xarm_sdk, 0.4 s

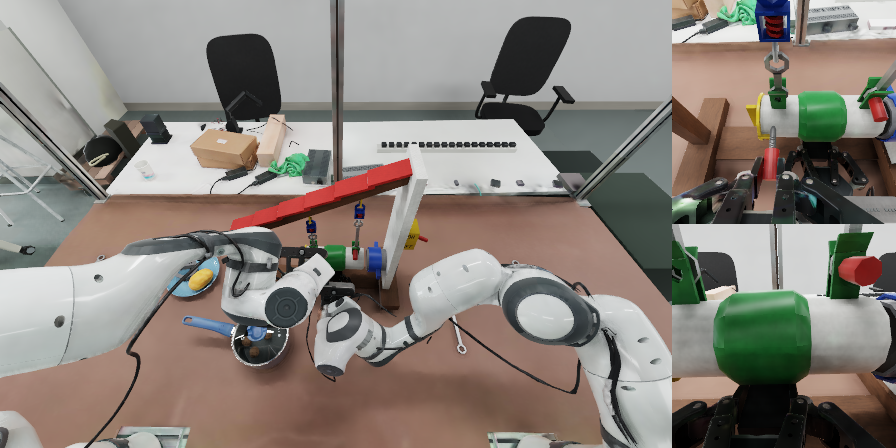R 523 9 92, 95 -3 -30, -4 -100 -3, 41. L 445 87 220, 60 0 -80, -2 -100 -2, 15. Camera 69 1 930, 63 0 -78, 0 -100 0
right.set_servo_cartesian([522.5, 9.2, 91.7, -173.6, -72.2, -8.4])
right.set_gripper_position(405)
left.set_servo_cartesian([445.0, 87.0, 219.7, -178.8, -37.1, -2.0])
left.set_gripper_position(152)

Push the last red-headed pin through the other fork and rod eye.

right.set_servo_cartesian([522.7, 9.5, 91.7, -173.7, -72.2, -8.3])
right.set_gripper_position(12)
left.set_servo_cartesian([471.6, 79.1, 212.7, -180.1, -37.5, -1.9])
left.set_gripper_position(0)
